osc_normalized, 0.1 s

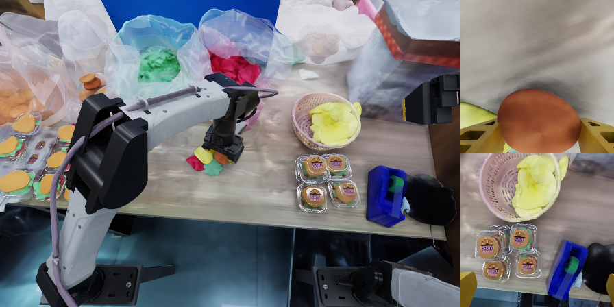R 274 -351 310, 44 0 -90, 3 -100 1, 94. L 333 19 24, -7 6 -100, -44 -90 -2, 50. Camera 53 -3 569, 46 0 -89, 1 -100 1

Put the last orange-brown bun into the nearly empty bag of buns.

[0.000, 0.000, 0.000, 0.000, 0.000, 0.000, -1.00, 0.012, -0.011, 0.083, -0.018, -0.017, 0.000, 0.03]
